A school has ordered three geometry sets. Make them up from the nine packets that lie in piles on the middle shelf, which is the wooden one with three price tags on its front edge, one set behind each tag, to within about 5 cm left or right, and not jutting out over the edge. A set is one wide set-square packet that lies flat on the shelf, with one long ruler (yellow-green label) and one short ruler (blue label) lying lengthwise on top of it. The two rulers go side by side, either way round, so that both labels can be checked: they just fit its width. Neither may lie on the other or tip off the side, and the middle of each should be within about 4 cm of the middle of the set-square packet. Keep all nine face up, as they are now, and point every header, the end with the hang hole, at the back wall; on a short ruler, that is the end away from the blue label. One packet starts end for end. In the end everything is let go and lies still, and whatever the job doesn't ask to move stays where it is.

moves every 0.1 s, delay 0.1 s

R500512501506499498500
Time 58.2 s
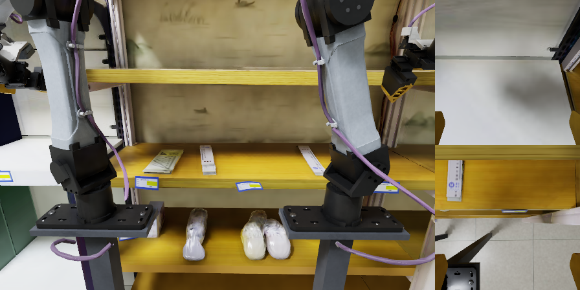C518 R601520380503588548600498498093 L372520425502555584600498499093

R499524503513498496500
R500535505517498497500
R503534509519497495500
R507532512520496494500
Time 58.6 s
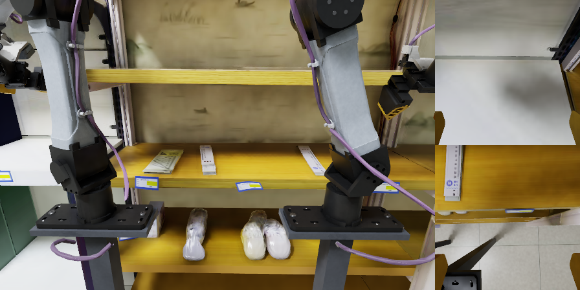C518 R599531379501584554600502496093 L372520425502555584600498499093

R508519511516497494500
R504517517516497494500
R501520523517498494500
R495525525517498497500
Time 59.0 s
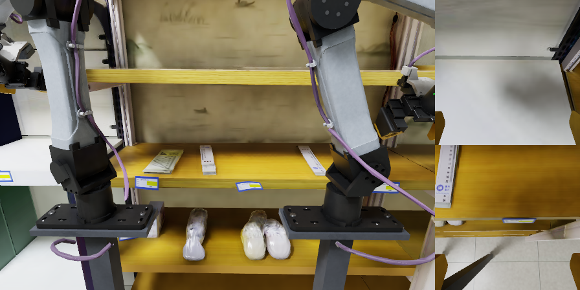C518 R600541380502577564600500497093 L372520425502555584600498499093

R492520531516499496500
R492512537516500495500
R491509539515500495500
R490508539513502497500
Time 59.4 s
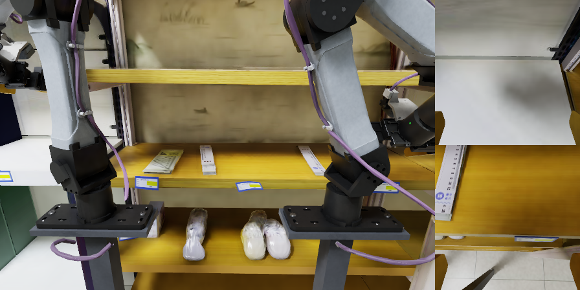C518 R594552388499570571600500501093 L372520425502555584600498499093

R489507538511504498500
R489505536510505497500
R485501530509506497500
R481499525507507498500
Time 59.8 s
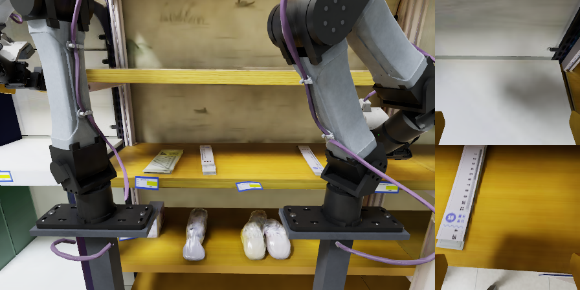C518 R586558399497565576600500504093 L372520425502555584600498499093

R478497522507507498500
R475498515504507500500
R473499509502508502500
R471501505500509503500
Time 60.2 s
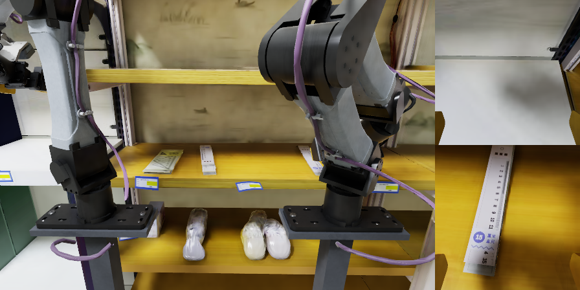C518 R574560404497563578600498506093 L372520425502555584600498499093

R482501502500509503500
R481504499498511504500
R478506499497512504500
R470506499497509503500
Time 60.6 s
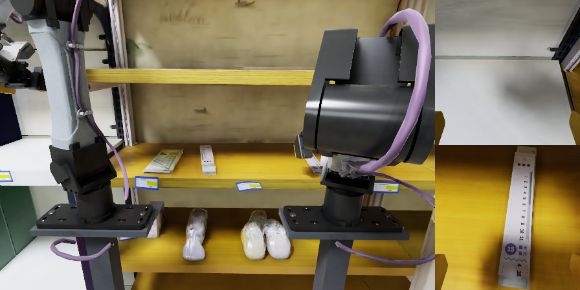C518 R564559406496561579600498506093 L372520425502555584600498499093

R473498502500511503500
R480491506502515503500
R481485510504516504500
R489482513506515504500
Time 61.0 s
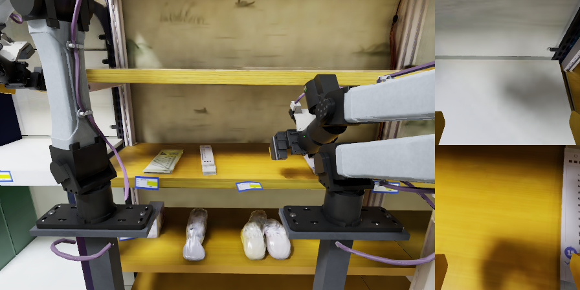C518 R548561406490564576599501512093 L372520425502555584600498499093

R486476517509516505500
R478470520513514506500
R464469520513511508500
R475470520513511508500
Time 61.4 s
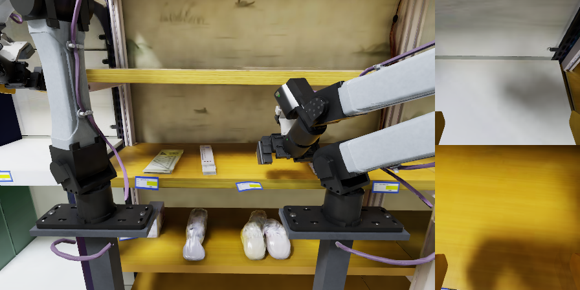C518 R540563404493568573600499510093 L372520425502555584600498499093

R474470521513513510500
R469471520513512511500
R456472517512509511500
R467475517511508510500
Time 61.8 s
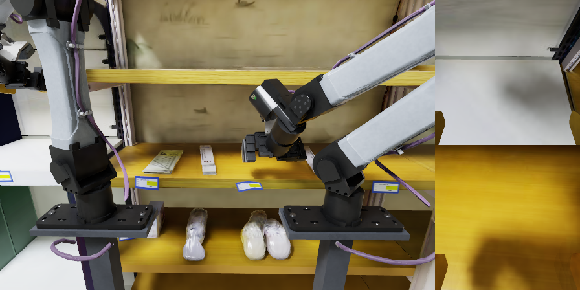C518 R530562405495567574600500507093 L372520425502555584600498499093

R467475517511509511500
R464475516511509512500
R453476514509507511500
R449478513509506511500
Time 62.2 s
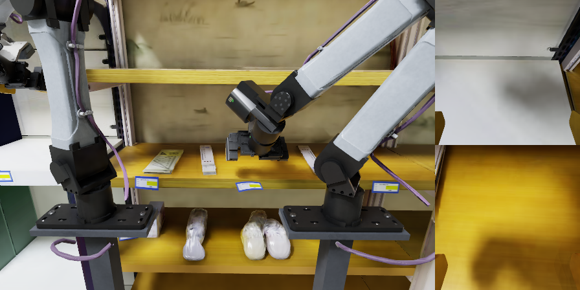C518 R520562406494567574600502506093 L372520425502555584600498499093

R451479512508507511500
R452480512508507511500
R452483510507506509500
R452486508506506507500
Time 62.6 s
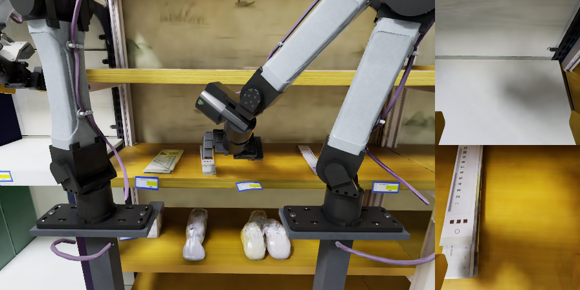C518 R505561407492566575600506505093 L372520425502555584600498499093

R458488507506505506500
R460488507506505505500
R462490506505505504500
R459490506505505503500
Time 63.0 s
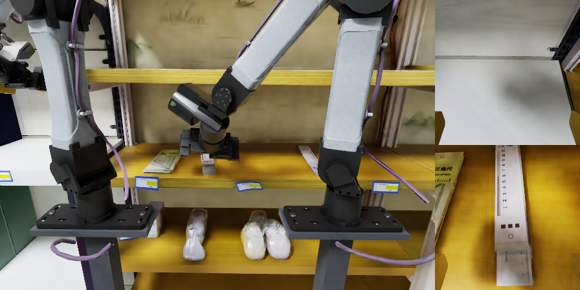C518 R491561408489565575599510505093 L372520425502555584600498499093

R458492506505505502500
R460494505504505501500
R463496505504504500500
R466495505504504499500
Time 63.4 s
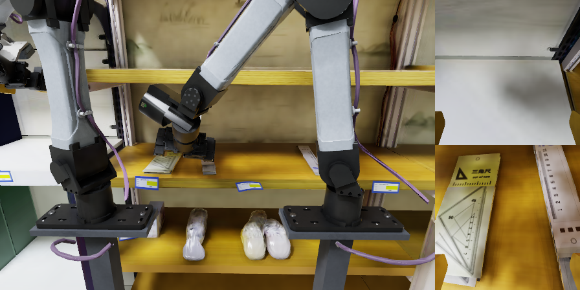C518 R475561409487564576599514505093 L372520425502555584600498499093

R469495505504504498500
R474495504504504498500
R480496504504504497500
R489496503504504497500
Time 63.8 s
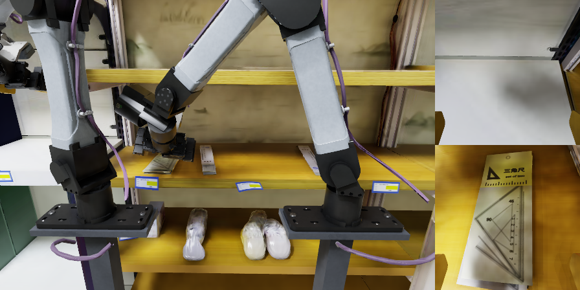C518 R463561410486564576599516504093 L372520425502555584600498499093

R492497504504504497500
R493498503504503497500
R492498503504503497500
R493498503505503497500
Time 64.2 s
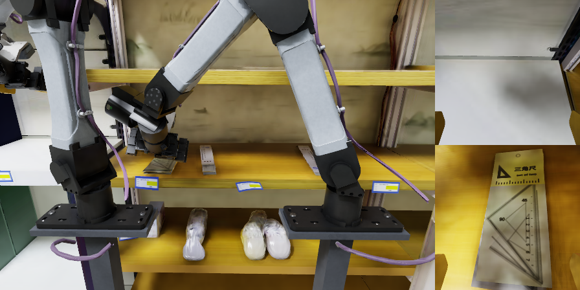C518 R459561410487564576599515503093 L372520425502555584600498499093

R498499503505503498500
R503501503505503498500
R506502502504503498500
R507504502504503497500
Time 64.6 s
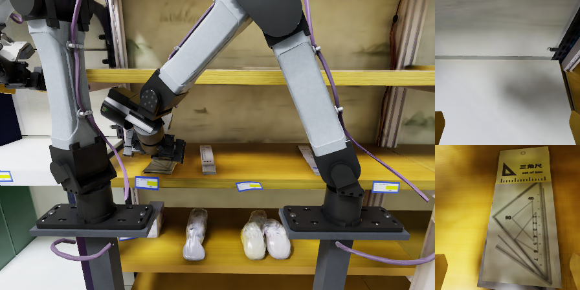C518 R458562410488564576599515503093 L372520425502555584600498499093

R507504502504503497500
R507504502504503497500
R507504502504503497500
R507504502504503497500
R506503501504502497500
R504501501503501498500
R502499501
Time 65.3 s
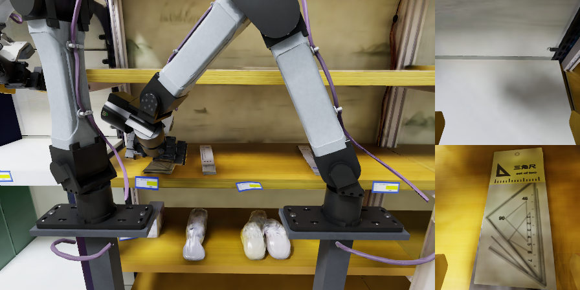C518 R459563410490562578599513502093 L372520425502555584600498499093

hold
hold
hold
R500507511499499499500
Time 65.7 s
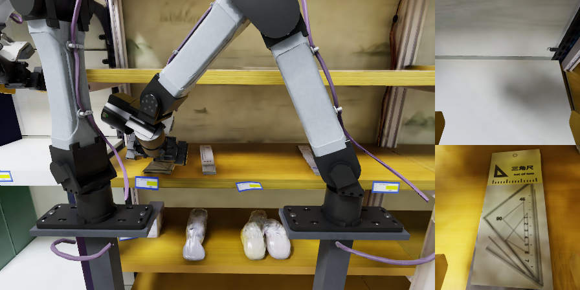C518 R460563410491562578599512502093 L372520425502555584600498499093

R501514520498498498500
R500518522498498499500
R500520521498498500500
R496516513498497501500
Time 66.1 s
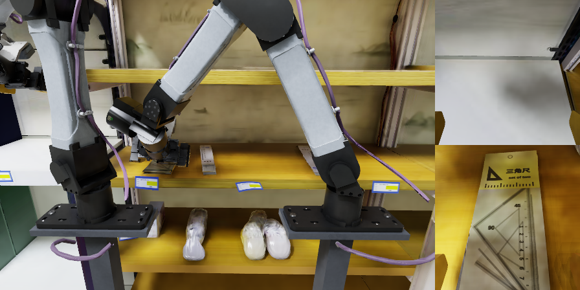C518 R461567414494562579600510501093 L372520425502555584600498499093

R492514507497496502500
R492513505497496502500
R493513504497497502500
R494510501498498503500
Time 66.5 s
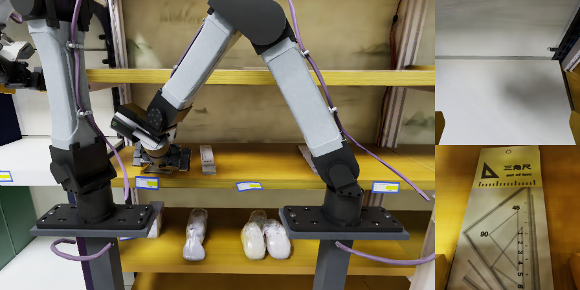C518 R461570417493561579600509502093 L372520425502555584600498499093

R495508498499500503500
R496508497498500503500
R497509497498499502500
R501509498497499502491
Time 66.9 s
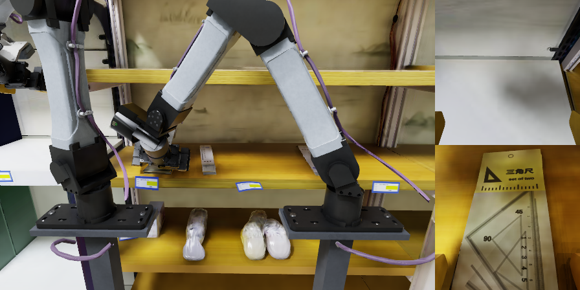C518 R460570417492560580599511502093 L372520425502555584600498499093

R504509498497499502491
R504509497496499502495
R503508496495498502493
R504509495494498501493
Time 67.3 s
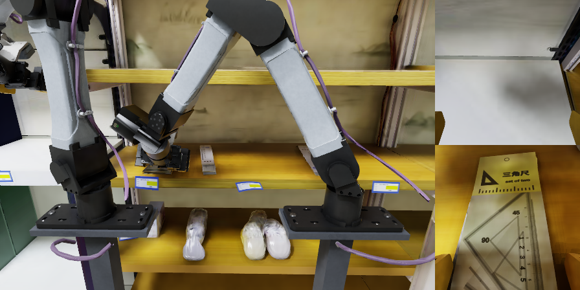C518 R462570418493557582599511501083 L372520425502555584600498499093

R503509494493497500494
R501509494493497499500
R501508494492497499491
R500508494492497500492
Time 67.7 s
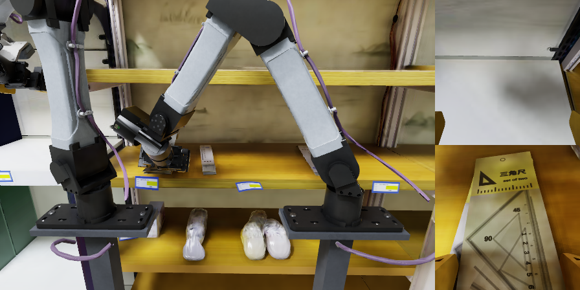C518 R462570418494556583599510500075 L372520425502555584600498499093

R500508494492497500494
R499508494492497500494
R500508494492497500494
R499504494493497500504
R499501494493497500500
R499501494492497500500
R500501495492497500500
R500502494493497500500
R499502494492497500500
R499501494492497500500
R499501494493497500500
R500502494493497500500
R499502494492497500500
R500502495492497500500
R499501494493497500500
R499502494493497500500
R499501494493497500500
R500501495492497500500
R500501495492497500500
R499502494493497500500
R499502494492497500500
R500502494492497500500
R500502494493497500500
R499501494493497500500
R499501494492497500500
R500502495493497500500
R500502495493497500500
R499501494492497500500
R499501494493497500500
R499501494493497500500
R497487495493497501506 L500498492498495499500
R494472496493497503500 L501496484496491499500
R492463497494497504500 L501495479495488499500
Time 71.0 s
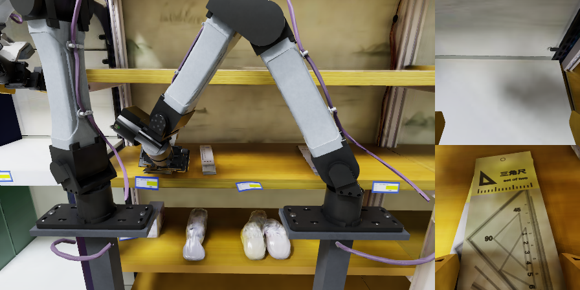C518 R463570418494557582599510500074 L372520425502555583600497500093

R503464489494497502500 L503491469494483499500
R515468482495498501500 L504490462493479498500
R516475483496498501500 L504494467493482496500
R527480482497499502500 L504496467493482495500
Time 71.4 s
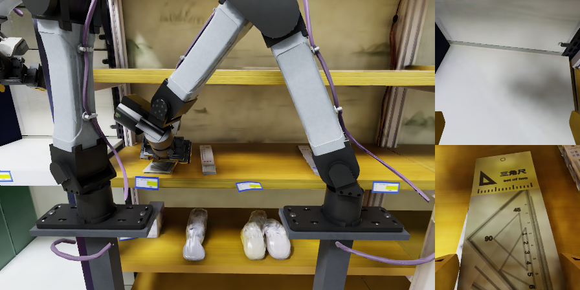C518 R465564415494559580600509501074 L372517417489558580599499514093

R532482483498499504500 L503500466492481494500
R532480486498499506500 L504501465493481494500
R531480492498499507500 L505499465493481495500
R531483497498498506500 L505499465493481495500
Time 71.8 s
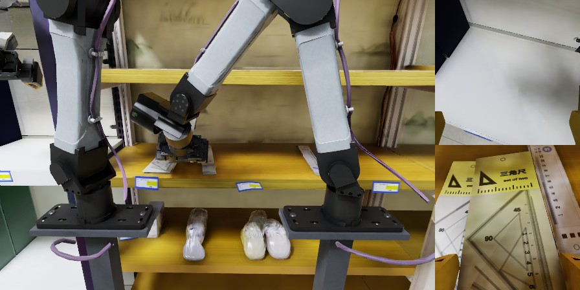C518 R477562410495561579600506501074 L371516408477563574595499531093

R535490500497498505500 L505500464493481494500
R522490502497498505500 L505502472494485495500
R520488503499497506500 L508502472494485495500
R521487502499497507500 L509502470494484495500
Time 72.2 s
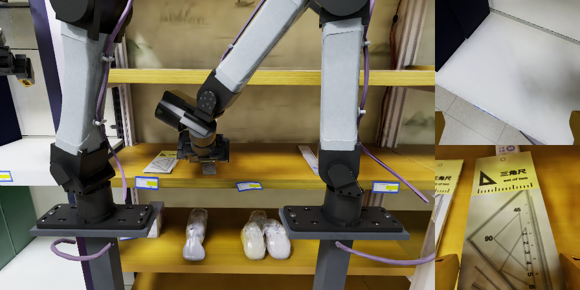C518 R490562409497562578600505500074 L371514400468567567589498545093

R531488501500497506500 L510500465494481496500
R533487502500497507500 L512500464494480496500
R532488502500497507500 L514501465494480496500
R531489502500496506500 L514502465494479496500
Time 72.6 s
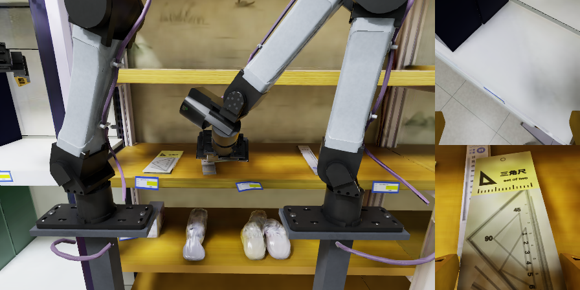C518 R503561408497562578600506499074 L373513392459570559581500558093

R528491501500496505500 L518503460494476496500
R526493500500495504500 L522503456494473496500
R522494499499495503500 L529502454494472497500
R520494499499495503500 L533502456494473498500
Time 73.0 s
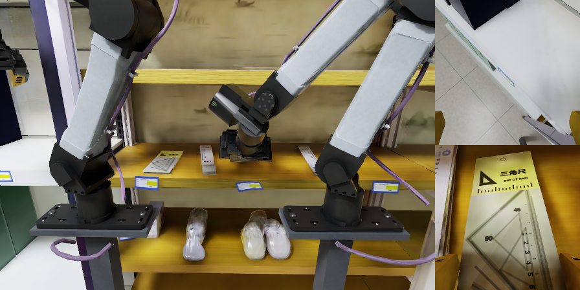C518 R517561408498563578600506498074 L377512382448572546568502574093

R513495499499495503500 L530504463495477498500
R519497498499495502500 L534507468496480498500
R526498497498495501500 L538509472497482498500
R533497497498495502500 L544510473497483499500
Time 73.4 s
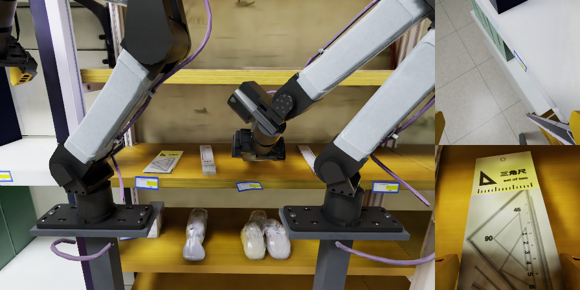C518 R525561408498562578600507497074 L387511373439572533552505585093

R521497497498493501500 L535508479497487499500
R520500495498492500500 L536509486499492499500
R522502494497491499500 L539511492501497500500
R530502495498492500500 L546513495502500501500
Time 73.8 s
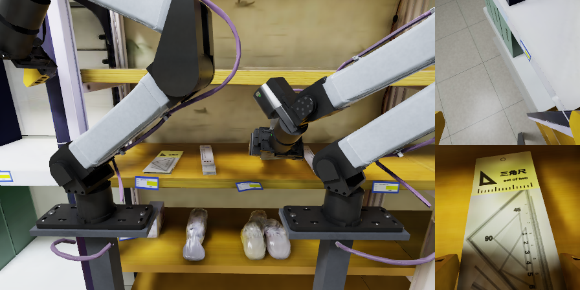C518 R537560408499562579600508495074 L398512369434570528544506589093

R518499496498491501500 L536510495
R515501495498488500500 L535508492502501501500
R517501495498486501500 L534511488503499500500
R525500495499488502500 L539510487504501503500
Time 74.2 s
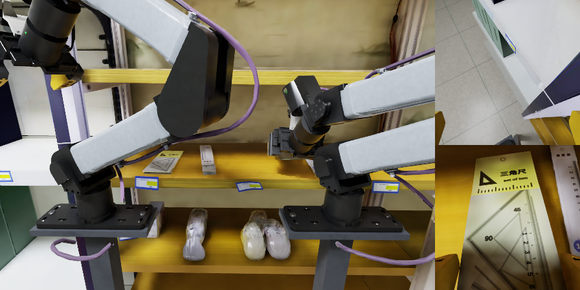C518 R549561408502563578599507491074 L410513369433566535550504587093

R521491499503486501500 L539510495505509503500
R511485504505482501500 L534512501504514502500
R508480508507481500500 L526512507503518500500
R510473513509481500500 L522509510503520500500
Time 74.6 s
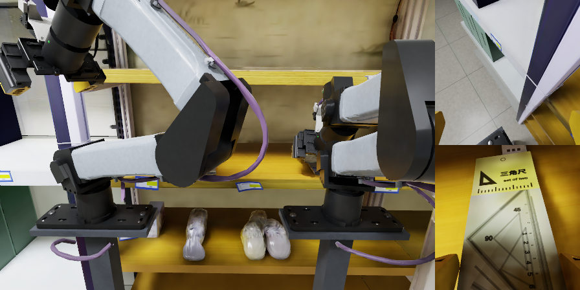C518 R564562406507565575599507485074 L421515369435560547560502580093

R516468517513482499500 L518506511503520500500
R524466518514484497500 L516504508503517499500
R529467518515484495500 L514502506503515499500
R521466519516484494500 L510501503502510500500
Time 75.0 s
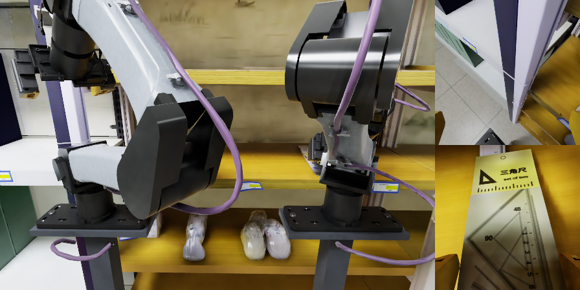C518 R574564404502569572599511487074 L426516373448559562577501564093

R525467519516485492500 L509501501502509500500
R531468518516487492500 L509501500502510500500
R540468518515489491500 L511501501502513500500
R533468519515489491500 L507502499501509501500
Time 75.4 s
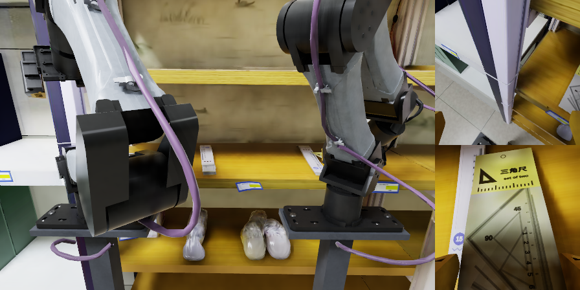C518 R583564404499569572599512490074 L430516375460559570586499550093

R529469519516489491500 L507502499501509501500
R528469519516490491500 L509502500500513501500
R533472519514492492500 L514503501500519501500
R535473519514492492500 L515503501500521501500
